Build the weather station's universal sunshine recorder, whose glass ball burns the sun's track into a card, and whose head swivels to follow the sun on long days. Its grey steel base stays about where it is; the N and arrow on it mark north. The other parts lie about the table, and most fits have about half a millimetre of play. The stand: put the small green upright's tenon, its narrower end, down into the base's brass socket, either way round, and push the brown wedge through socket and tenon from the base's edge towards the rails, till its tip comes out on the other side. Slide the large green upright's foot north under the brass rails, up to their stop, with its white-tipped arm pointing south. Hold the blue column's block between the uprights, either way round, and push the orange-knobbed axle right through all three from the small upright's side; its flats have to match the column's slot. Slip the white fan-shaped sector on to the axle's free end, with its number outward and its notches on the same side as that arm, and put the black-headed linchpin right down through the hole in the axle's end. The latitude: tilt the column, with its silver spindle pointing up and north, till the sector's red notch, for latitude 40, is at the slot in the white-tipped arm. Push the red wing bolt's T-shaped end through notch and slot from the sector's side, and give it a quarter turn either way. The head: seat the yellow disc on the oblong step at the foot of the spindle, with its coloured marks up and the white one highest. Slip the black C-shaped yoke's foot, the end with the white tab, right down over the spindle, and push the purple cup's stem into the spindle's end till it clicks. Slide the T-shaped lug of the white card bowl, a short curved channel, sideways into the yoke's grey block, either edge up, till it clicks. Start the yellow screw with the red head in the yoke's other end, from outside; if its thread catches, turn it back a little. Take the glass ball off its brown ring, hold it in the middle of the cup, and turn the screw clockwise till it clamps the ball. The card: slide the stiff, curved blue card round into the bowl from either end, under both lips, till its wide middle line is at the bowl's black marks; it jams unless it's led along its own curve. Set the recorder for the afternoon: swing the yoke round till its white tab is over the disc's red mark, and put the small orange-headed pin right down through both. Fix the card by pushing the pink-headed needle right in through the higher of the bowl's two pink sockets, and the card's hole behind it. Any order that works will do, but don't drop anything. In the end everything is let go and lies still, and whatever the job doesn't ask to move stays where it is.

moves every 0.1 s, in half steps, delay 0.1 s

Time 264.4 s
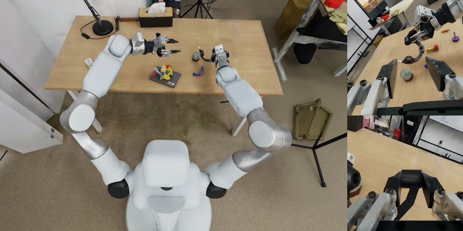C561 R565689464503524597593464506028e588650306 L512664437589529535520543412042e410657327

R465476483516494483490 L504486521
R457460481525492477490e492494490 L494490507
R446462477528490475490e489492492 L498496502
R444466476527490477490
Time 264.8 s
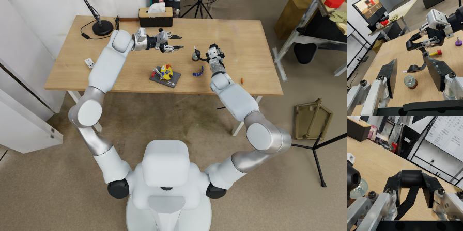C561 R558683461501508600586450504028e585648304 L514661440591527533519545412042e414659333

R444464476528490475490
R448468475528490475490
R450470476528490475490
R449470477526490475490
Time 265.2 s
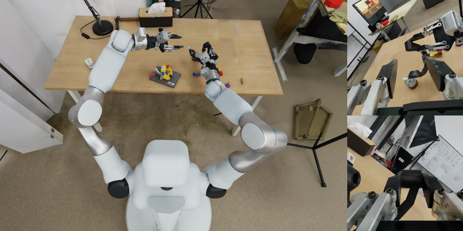C561 R548676456494491599577437499028e581646304 L514661440591527533519545413042e414659333

R449472477526490475490e483498513
R449474477528490475490e488502518
R449478477527490477490 Le493508505
R448478477527490477490 Le493508505
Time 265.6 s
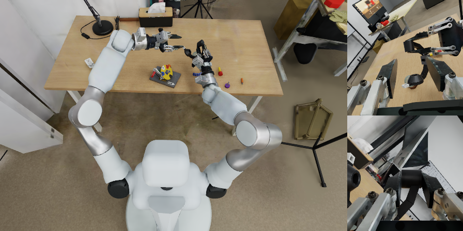C561 R536669451483471594563423488028e576645307 L514661440591527533518545413042e414659333

R449478479525492477490e491506523
R453480480525492477490e505510524
R472484488517494487490
R477488491512496490490
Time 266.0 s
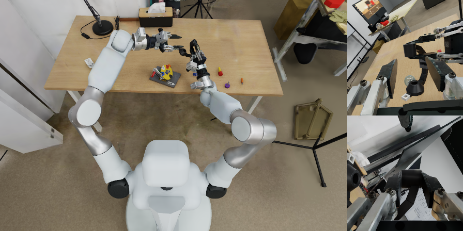C561 R526666447472459587551417477028e573646311 L514661440591526533519545412042e413660333

R472484488515496487490
R474488489515494487490e516510513
R481490492512496490490e528514512
R495490497507498497490
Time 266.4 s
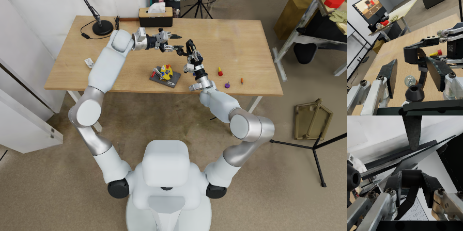C561 R521664444465454582544415471028e573647313 L514661440591527533519545413042e413660333

R487490495505498497490
R489490494507498495490
R485490493507496493490e515508507
R487492495507498493490e519510508
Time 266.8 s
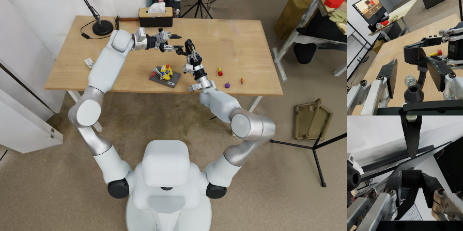C561 R519663443462452579541415468028e574648315 L514661440591527533519545413042e413660333

R489490496507498495490
R489492496505496497490
R496492499
R500494500
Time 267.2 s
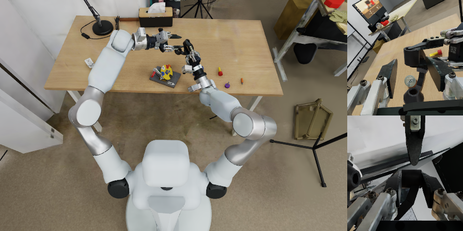C561 R517662442459450577539415465028e576649316 L514661440591527533519545413042e413660333

R500496500
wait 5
L512504502498502502500
L521508506
L524508505
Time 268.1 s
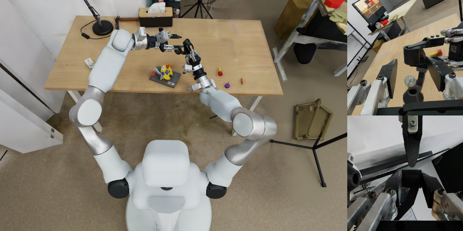C561 R517662442459450576539415465028e576649316 L514661441591527533518544412042e414660334

L518506504498502502500
L515502505
L518502504
L512502500
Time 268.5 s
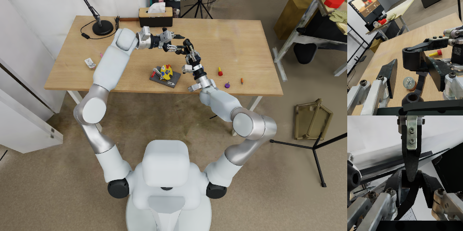C561 R517662442459450576539415465028e576649316 L518663442591529531517543412042e417661336

L512502502
L514502503
L514504501e502510513
L506500499500502500473e496510509
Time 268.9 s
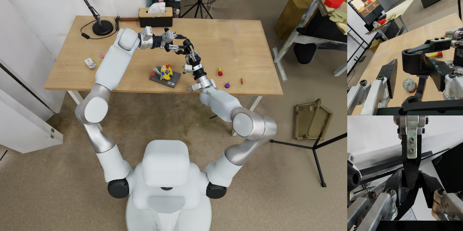C561 R517662442459450576539415465028e576649316 L520664443591529531517543412042e419661337

L502498498500502500473
L500498500500500500481
L502500500500500500488
L502500500500500500488
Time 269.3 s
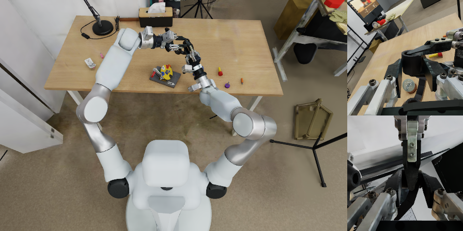C561 R517662442459450576539415465028e576649316 L521664443591529531516543411028e418663338

L500500498500500500488
L500500498
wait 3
R500500500502500500514
R500500500502500500511
R500502500500500498508
hold
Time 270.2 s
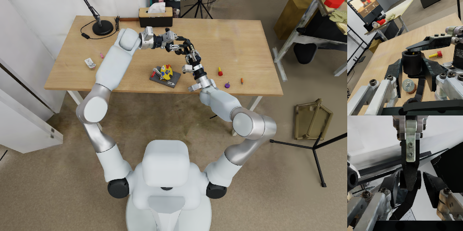C561 R517661442459449576539415464038e576649316 L521664442591529531516543411027e418662338

hold
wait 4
R510512482
R520524461
R528536455491496504500
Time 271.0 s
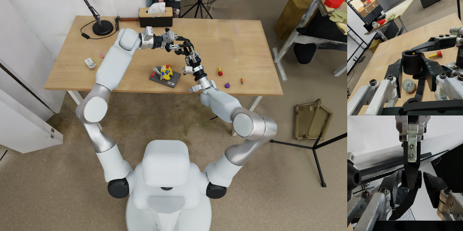C561 R518663440459450576538415464038e578649315 L521664442591529531516543411027e418662338

R525540456484492507500e555508462
R522540460478486510500e564512456
R519540465473482513500
R517536465473482513522
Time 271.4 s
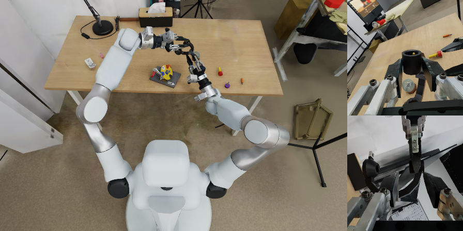C561 R522672432455457578545413479038e587650307 L521664442591529531516543411027e418662338

R519536465471482514522
R519536465471482514516 L502514480498502510490
R519536467473482513500e575542450 L502530460496504518490
R519534469475484511500e583552456 L506536442497506524490e491480474
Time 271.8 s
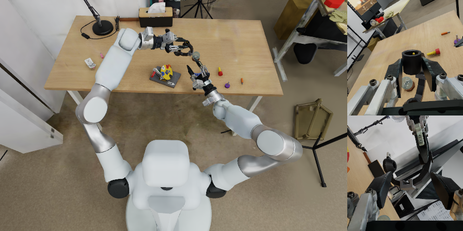C561 R525680425447470579553415504059e597653297 L521666440590533530514543411027e418661337

R520524473477486514500 L506544438494506527490e493480474
R511516478483488511500 L509532447496504522490
R513520478482488509500e557552469 L509532445496504522490
R513528474478486510500e570568465 L506544438495506525490
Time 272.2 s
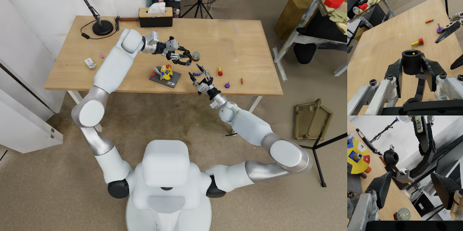C561 R528687420441480578557421523060e608661290 L521673430584548526504542409027e417657332

R513514478483488511500 L506538448496506522490
R511520476482486511500 L497536465497504516490
R516530471475484511500e549566469 L486542477497502516490
R522534470473482513500e558582467 L480540490498500510490e480508500
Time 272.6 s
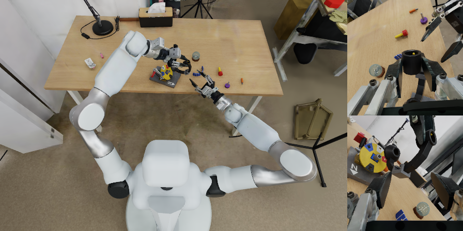C561 R529694414433488574558430542060e618671284 L520681421577560522496540408027e418654328

R520526469474482515500 L479530502e474514507
R515514485486492509500 L487520503
R513512488488494508500e521542488 L500512500
R509518484484490507500e525548489 L505506497
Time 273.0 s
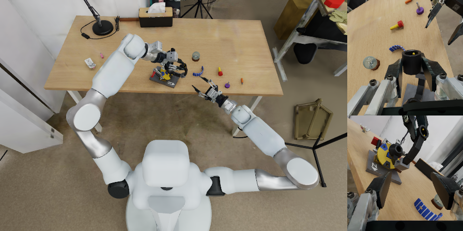C561 R532699409427494568558442558060e625682279 L517686421575562522495539408027e415655328

R513512484486490507500 L502502498
R511508488491494506500
R509504496495498505500
R505506495495496503500
